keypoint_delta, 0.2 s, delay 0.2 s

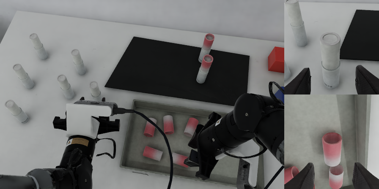R 111 610 180, -35 94 -2, -32 -13 -94, 38. L -119 606 298, 5 39 92, 100 0 -5, 44. Camera 681, 0 88 47, 100 0 0

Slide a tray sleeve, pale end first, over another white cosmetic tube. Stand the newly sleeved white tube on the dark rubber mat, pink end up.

R493536501500501503498499494 L501528533495501500504501499
